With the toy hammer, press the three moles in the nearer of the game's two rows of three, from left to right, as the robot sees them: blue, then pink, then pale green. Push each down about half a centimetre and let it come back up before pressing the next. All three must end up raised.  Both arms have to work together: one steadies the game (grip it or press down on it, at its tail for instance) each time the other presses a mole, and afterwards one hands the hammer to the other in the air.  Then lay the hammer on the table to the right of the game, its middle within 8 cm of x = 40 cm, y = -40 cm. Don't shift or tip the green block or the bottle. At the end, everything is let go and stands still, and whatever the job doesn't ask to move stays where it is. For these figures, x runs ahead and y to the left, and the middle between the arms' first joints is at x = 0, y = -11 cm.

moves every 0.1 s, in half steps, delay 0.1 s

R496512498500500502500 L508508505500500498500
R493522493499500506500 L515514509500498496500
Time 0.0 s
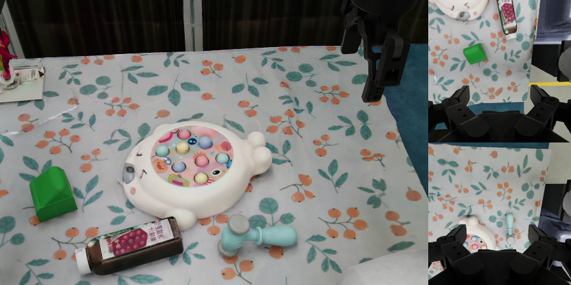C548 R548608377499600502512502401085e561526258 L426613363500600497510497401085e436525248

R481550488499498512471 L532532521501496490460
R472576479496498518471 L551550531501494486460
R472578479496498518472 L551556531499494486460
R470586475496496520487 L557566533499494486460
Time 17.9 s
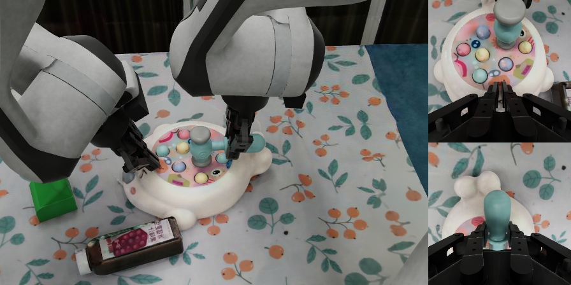C548 R509665397486599499507500400026e545522320 L475670393546588513528500404006e443526316

R499520506 L503536512
R499520506 L503536512
R499508506 L503536512
R501498506 L503536512
R509484509 L503536512
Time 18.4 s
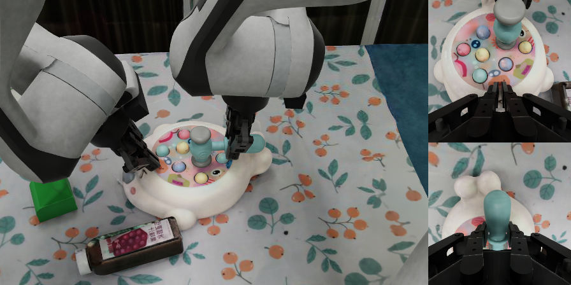C548 R509665397485599499507500400026e545522320 L475670393546588513528500404006e443526316

R515472509 L503536512
R533468513 L503536512
R547466514 L503536512
R553476513 L503536512
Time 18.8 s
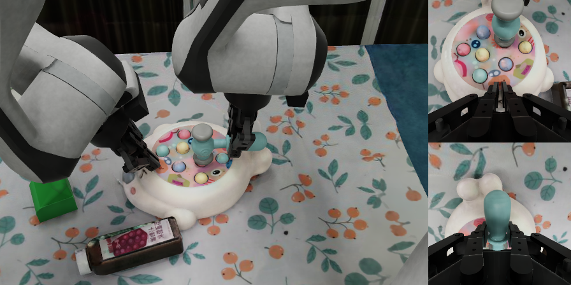C548 R510664398485599500506501400026e545522320 L475670393546588513528500404006e443526316

R553486509 L503536512
R540500504 L503536512
R526510498 L503536512
R514518495 L503536512
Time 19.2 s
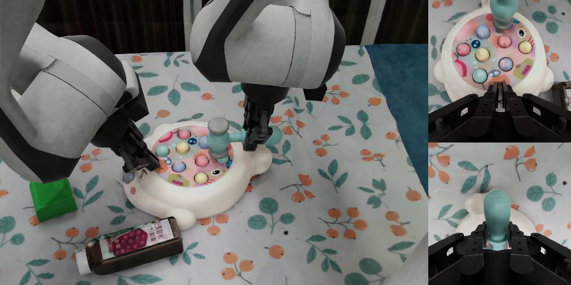C548 R517663400485599500506501400026e547522319 L475670393546588513528500404006e443526316

R508526497 L503536512
R506528501 L503536512
R504528502 L503536512
R504522502 L503536512
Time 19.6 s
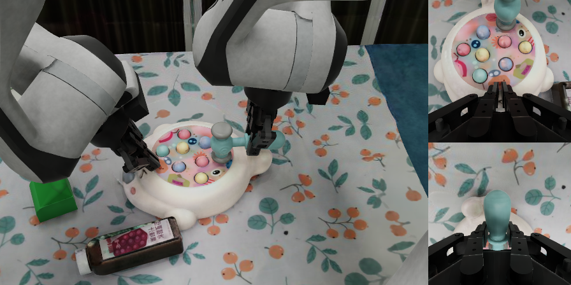C548 R518665400485599499507500400026e547522320 L475670393546588513528500404006e443526316

R502522502 L503536512
R502518502 L503536512
R502516502 L503536512
R502502502 L503536512
R502490502 L503536512
R506472503 L503536512
R508452501 L503536512
R522442500499496506490 L503526510
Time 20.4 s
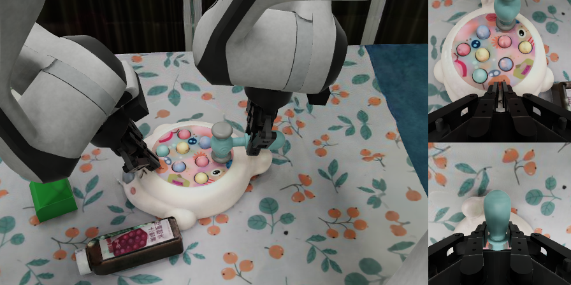C548 R518665400485599500507501400026e547522320 L475670393546588513528500404006e443526316

R534438497499494510490 L503518510
R559448493497488516490 L503494506500498502540
R575462489496484522490 L506468505500498502540
R582476483495484528490 L524446502500498502540
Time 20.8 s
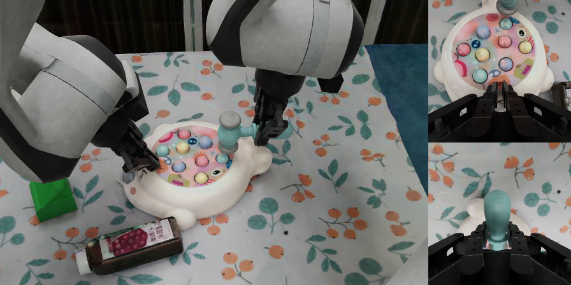C548 R522659400481598498511501401026e550520316 L475670393545588513528500404014e443525316

R580484481495484530490 L542426498500498502540
R558488483496488524490 L545434492500500500531
R541486486496490522490 L561442488500500500518
R527484490496490520490 L574454487498500500506
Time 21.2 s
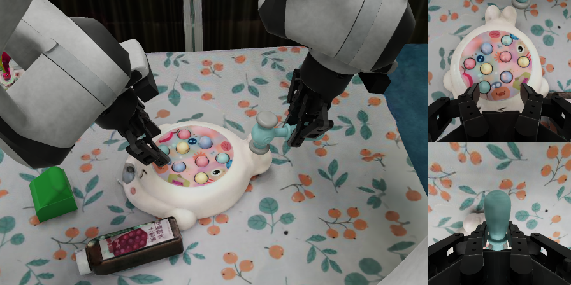C548 R535659399471595494518499402026e554520316 L480661394545588514529501404061e442523310

R525484492498490520490 L583460490
R520484498498492518490 L591464492
R518484504499494514490 L593464499500502502500
R512484505499496512490 L594464507
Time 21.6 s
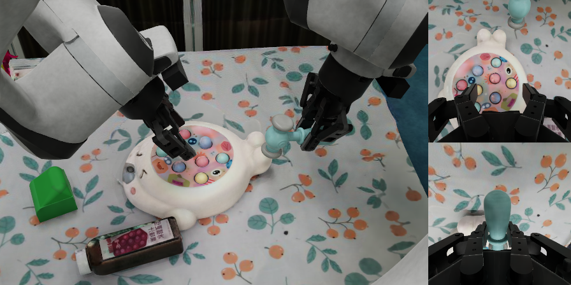C548 R539659397465593491523499403026e556520316 L491654392545588512528499404064e442521304

R505486507499496510490 L571474511
R499488508499498510490 L571474513
R497488508499498508490 L575474511
R497490508499498508490 L581470512
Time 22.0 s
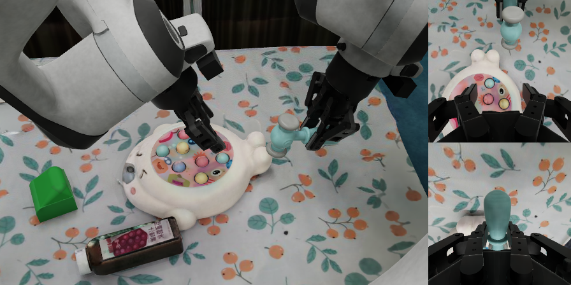C548 R541658397464593490524499403026e556520316 L502649391545588512527499404064e444521303

R497490508499498508490 L573474511
R499490508499500508490 L567478512
R501492508 L557484511
R501496506 L551486513
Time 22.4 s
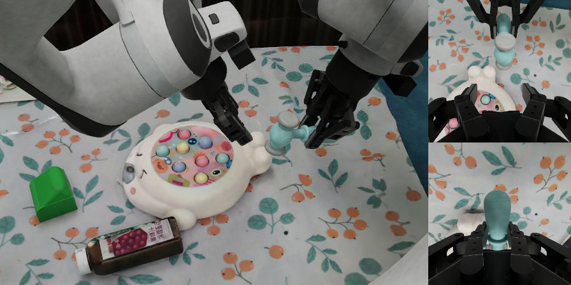C548 R540657397461592490524500403026e556520316 L512644391545589512527499404064e445521302

L547490512
L543494512
R498504498 L539496512
R500504500 L531502513
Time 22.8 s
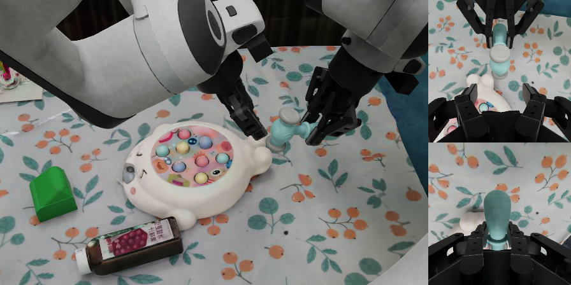C548 R541656398460591490524500403026e557520316 L517642391545589512527499404064e446521301

R500504500 L529502513
L529504515
L533502513
L535502513
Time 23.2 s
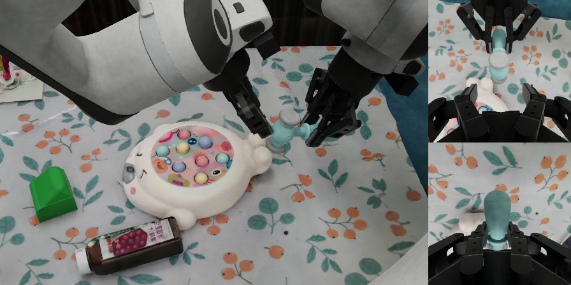C548 R541657397460591490524499403026e557520316 L519640391545589512527500404064e446521301

L531504513
L527508515
L521510514
L519512514
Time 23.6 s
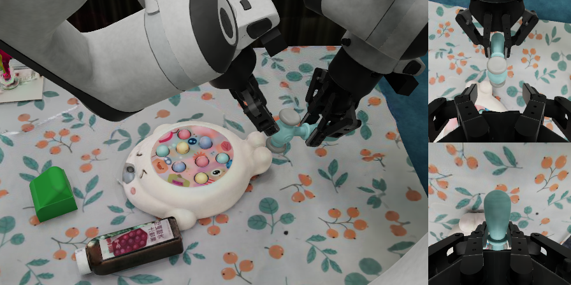C548 R541657398460591490524500403026e557520316 L521639391545589512527500404064e446521301

L519512514
L519512514
L517512514
L513510511
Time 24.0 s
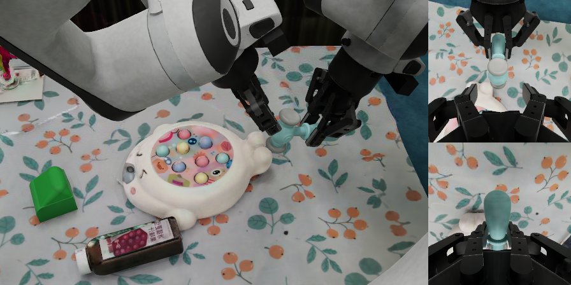C548 R541657398460591490524500403026e557520316 L522640392545589513527500404064e447521302

L507506507
L502502504
hold
L496496498
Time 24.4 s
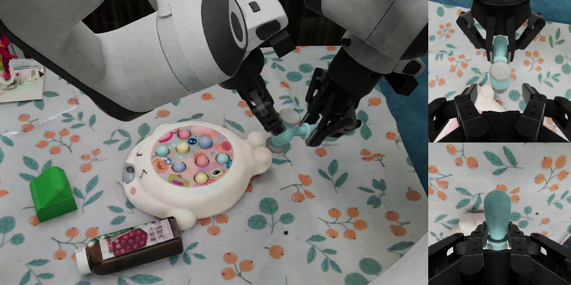C548 R541657398460591490524500403026e557520316 L524641393544589513527500404064e448522304

L496494498
L496496496
L496496496
L496496496
L496496496
L496496496
L496496496
L496496496
L496498496
L496500496
L496500496
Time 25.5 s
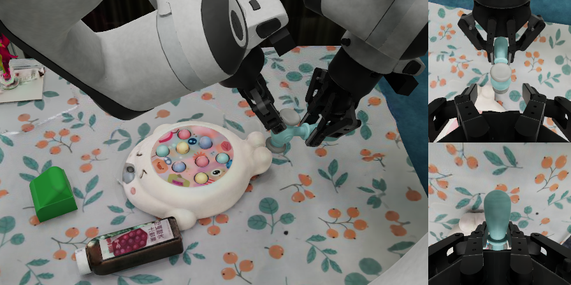C548 R541657398460591490524500403026e556520316 L524641393545589513528500404064e448522304

L496500496
hold
hold
hold
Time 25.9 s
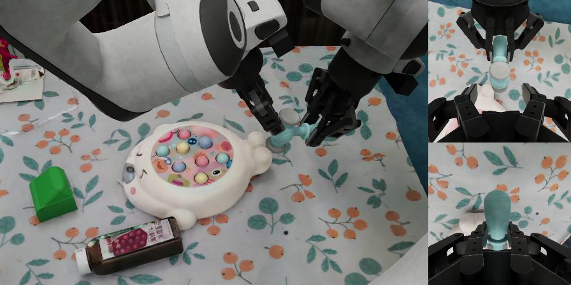C548 R541657398460591490524500403026e556520316 L523641393544589513528500404064e448522304

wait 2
L504506502
L508512503
L516528505498502500500
L521540508
L523542508
L527546515
L530542519
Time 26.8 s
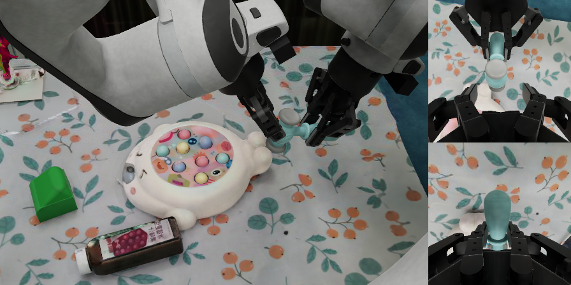C548 R541657398460591490524500403026e556520316 L524644391544589511527499404064e449522305

L532540523
L530536523
L528528523
L526526521
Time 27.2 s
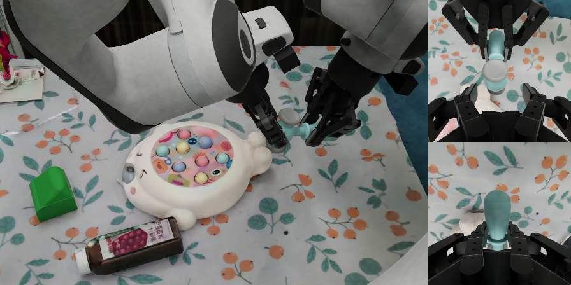C548 R541657398460591490524500403026e556520316 L525648392543590511527499404064e451524308

L526526521
L526528519
L524526518
L522524518
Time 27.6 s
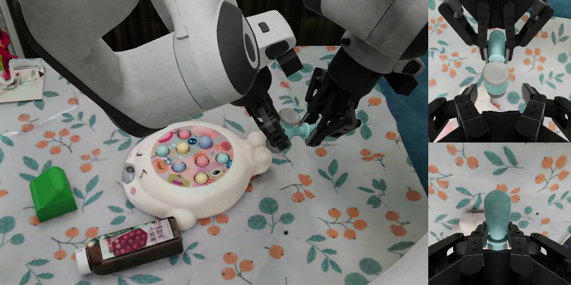C548 R541657398460591490524500403026e556520316 L527650392543590511527499404064e452525310

L522522518
L520518518
L520516518
L519514516
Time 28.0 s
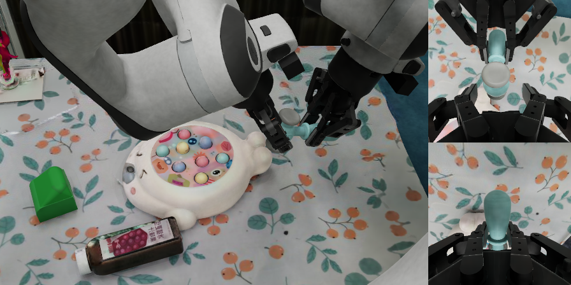C548 R541657398460591490524500403026e556520316 L527651392543590511527499404064e452525311

L519514516
L517514516
L517514516
L515514513
L511512511
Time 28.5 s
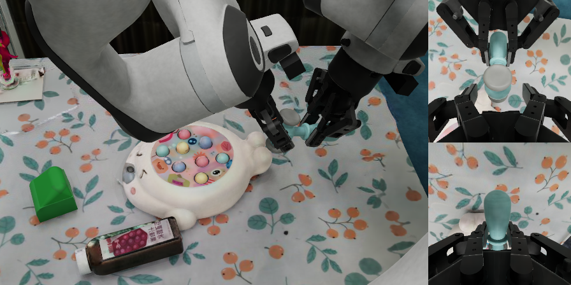C548 R541657398460591490524500403026e556520316 L528651393544589512527499404064e453526312

L507506507500502500460
L504500502500502500460
L500496500500502500460
L496494498500502500460
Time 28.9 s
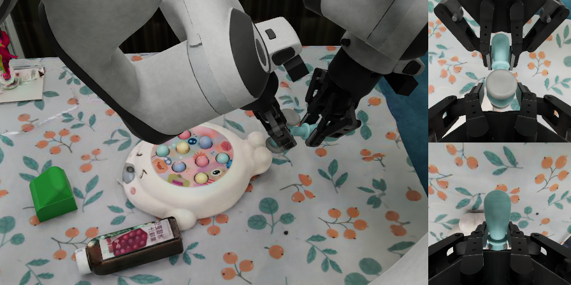C548 R541657398460591490524500403026e556520316 L530653395545589511526499404040e454527315

L494494497500500500464
L494494497500500500464
L494494497500500500464
L494494497
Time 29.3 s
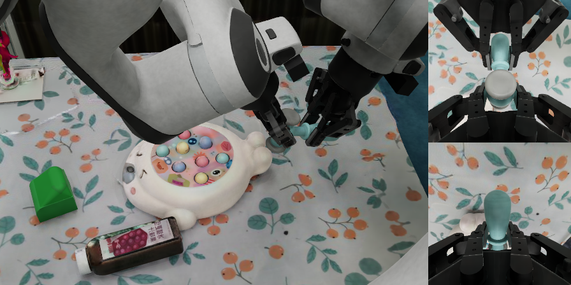C548 R541657398460591490524500403026e556520316 L530653395545589512526499404035e454527315

L496494498
L496494498
L496494498
L496494498
L496494498
L496494498
L496494498
L498496498
L498496498
L500496498
L500496498
R504502498
R504502498
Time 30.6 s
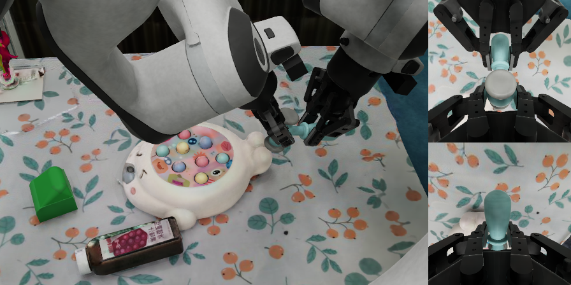C548 R540656398460591490524500403026e556520316 L529653395544589512526499404035e454527314

R504502498
R504502498500500498534
R504504498500500498534
R504504498500500498534
R506502501500500498526
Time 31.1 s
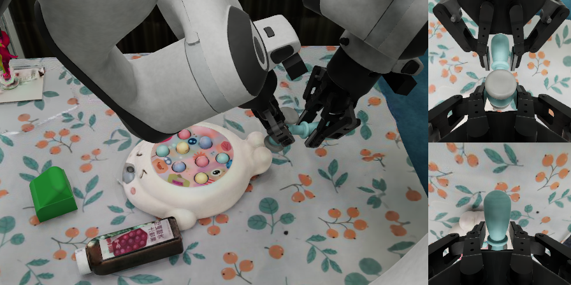C548 R540657397460591490524500403040e557520316 L529652395545589512526500404035e454527314

R506502503500500498513 L498512498
R506500505 L496518498
R506500505 L498518500
R504500504 L500514502
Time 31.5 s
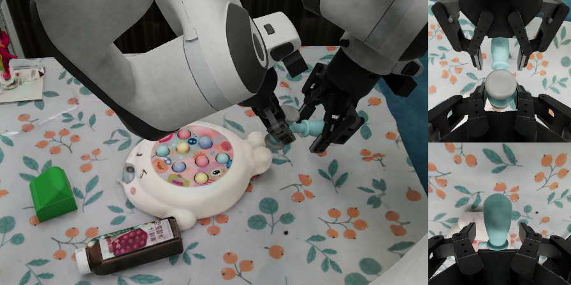C548 R540657397460591490524500403060e557520316 L529651394545589511526499403035e453526313

R504500502 L503510506
L503508508
L503506508
L505504509
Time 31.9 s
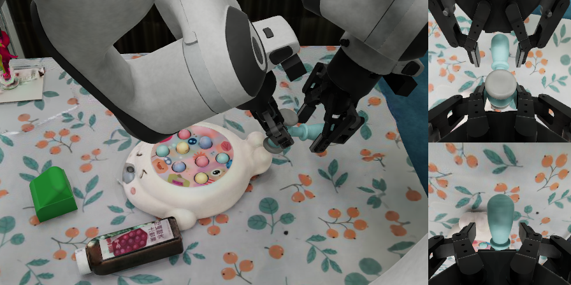C548 R540657397460591490524500403060e557520316 L529652393545589511526499403035e454526313

L505502511
R506494503 L505500509
R510486503 L503500506
R518466506
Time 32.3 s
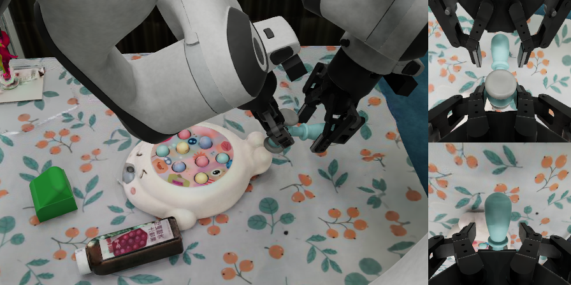C548 R541657397460591490524500403060e557520316 L529653394545589511526499404035e454527314

R521446508
R535428509 L504502498
R545414510 L508506497
R538426505 L508506497
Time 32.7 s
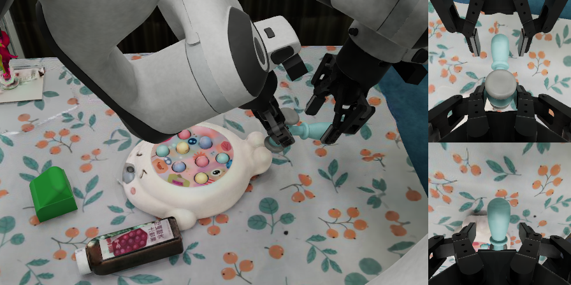C548 R545652399463592489525499403060e558520314 L530653395545589512526499404035e454527314

R546434506 L518516496498500500490
R554440507 L527522494
R552450507 L529524495496498500490
R561450510 L537534493
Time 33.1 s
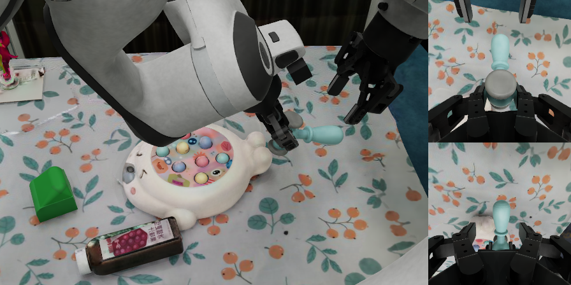C548 R554644402462592490524500403060e561519310 L531655394545589511526499403035e455528316

R567450512 L543540492496496500490
R563452512 L545542492496496500490
R567452516502496504500 L553552489496496500490
R571454519502494504500 L559558489
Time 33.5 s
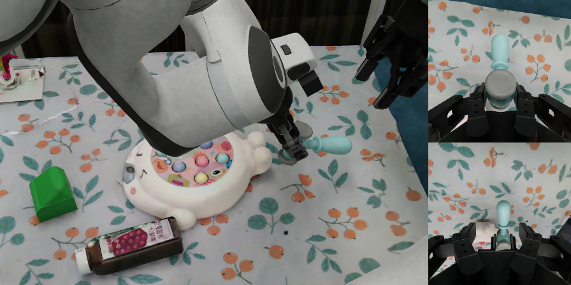C548 R565638404462592491522499402060e563519310 L536660393544589509525498403035e459532320

R559462515500494504500 L555562491
R545472512498494504500 L551562493
R523486508498492502500 L537554495
R508498505498492502500 L524546498
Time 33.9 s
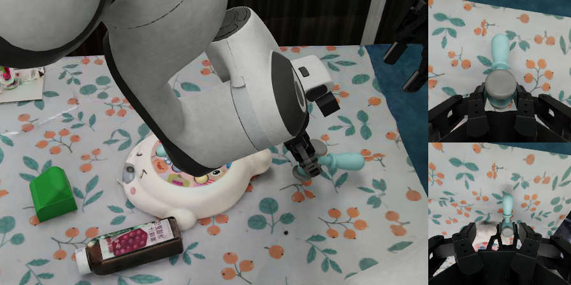C548 R574631406461592492521501402060e564519310 L543669391544589509526497403035e464537326

R498504502498492502500 L514534501
R496504500498492502500 L508526501
R496502502498492502500 L506516501
R496500502498492502500 L506512501
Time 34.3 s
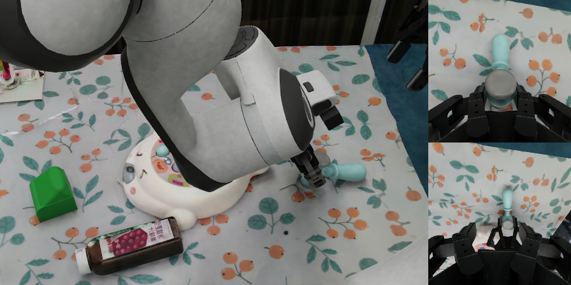C548 R575632406461592492521500402060e564519310 L545676391544589509527496404035e466542329

R496500502500494502500 L504506500
R498500504 L504506500
L502504500
hold
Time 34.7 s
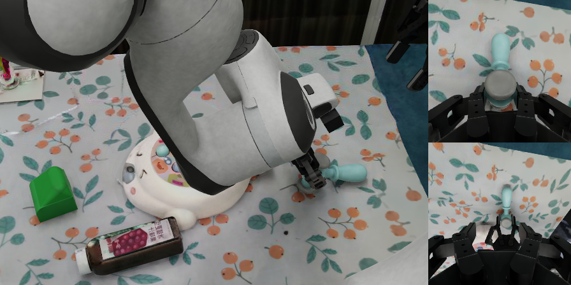C548 R575632406461592490524500403060e564519311 L545677392544589509527496404035e466543330

R496500502
hold
L502502498500500498528
L502502498500500498528
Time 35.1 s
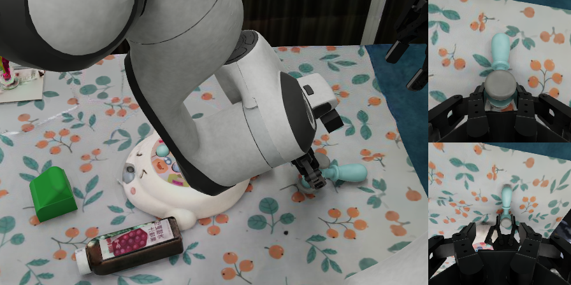C548 R574632407461592490525500403060e564519312 L545677392544589509527496404035e466543330

L500502498500500500528
L500500500500500500520
L500498502500500500507
hold
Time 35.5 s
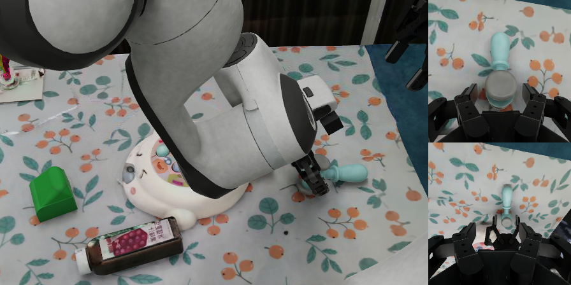C548 R574632407461592490525500403060e564519312 L546678391545589509527496404063e466543331

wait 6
L494490497
L490482497
L482456494
L473432491
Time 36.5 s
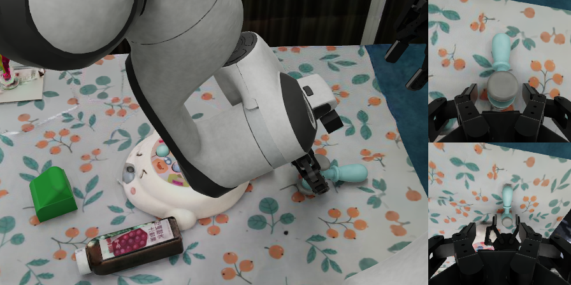C548 R574632407461591490524500403060e564519312 L546677392545589510527497404063e466543330

L465410485
L460404478
L458408472
L465436471
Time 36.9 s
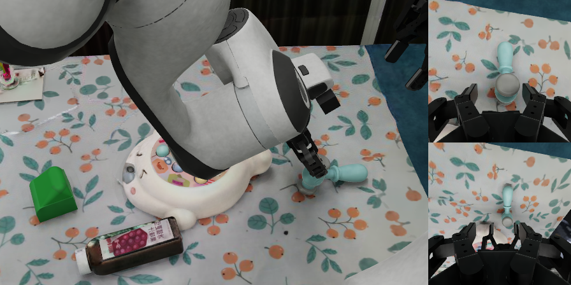C548 R574632407461591490524500403060e564519312 L543667394546588511527497404063e463537326

L469450471
L475462472495500506500
L476466474495500506500
L480468476
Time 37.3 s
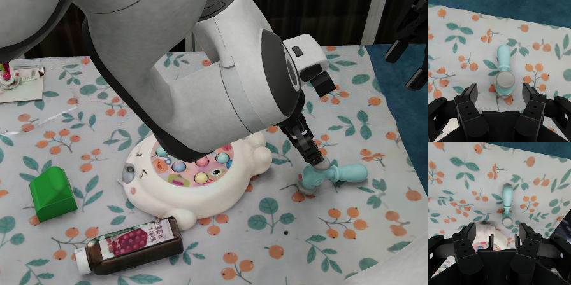C548 R574632407461591490524500403060e564519312 L540659393547588511527497404063e459532320

L482470476
L482472476
L484474474
L484476474
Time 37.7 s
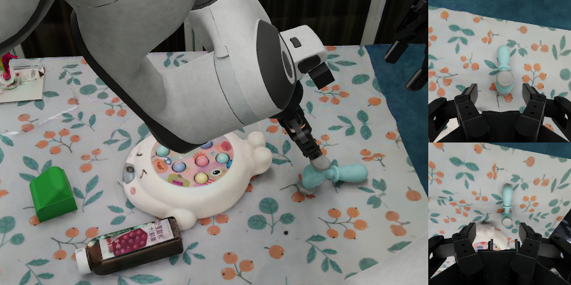C548 R574632407460591490524500403060e564519312 L539655393546588511527497404063e458530318

L484476476
L484480476
L484484476
L486490477
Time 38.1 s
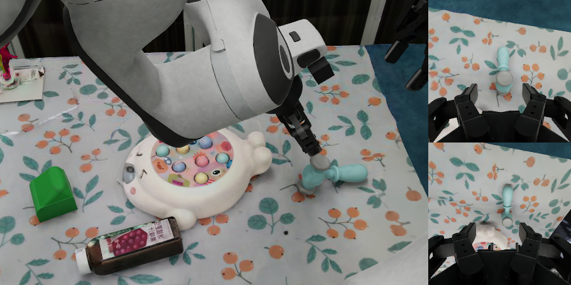C548 R574632407461591490524500403060e564519312 L539653393546588511527497404063e457529316

L488492477
L488494479
L490494479
L490494481
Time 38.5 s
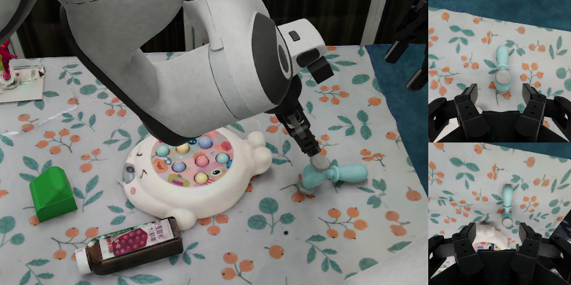C548 R574632407461591490524500403060e564519312 L538653392546588510527497404063e457528315

L493494487
L495496493
hold
hold
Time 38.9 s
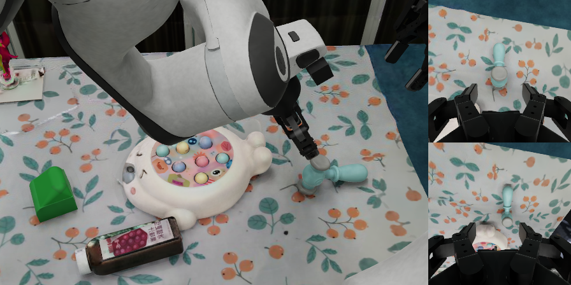C548 R574632407461591490524500403060e564519312 L537651389545589509527496404063e456527313

L502504502
L504504502
L504504502
L504504502
L504504502
L504504502
L504502502
L504502502
L504502502
L504502502
L504502502
L504502502
L504502502
L504500504
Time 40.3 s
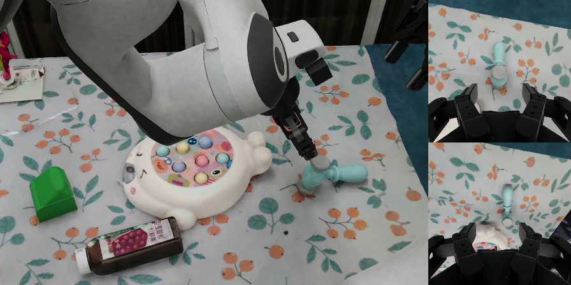C548 R574632407461591490524500403060e564519312 L537652389544589509527496404063e456527313

L504500504
hold
hold
hold
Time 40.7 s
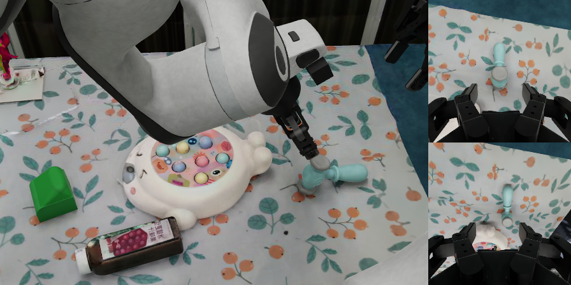C548 R574632407461591490524500403060e564519312 L537652390545589509527496404063e456527313

hold
hold
hold
hold
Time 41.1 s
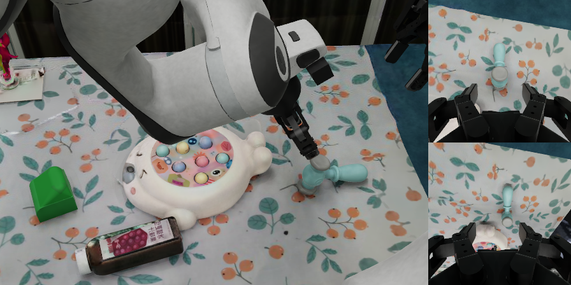C548 R574632407461591490524500403060e564519312 L537652390545589509527496404063e456527313

hold
hold
hold
hold
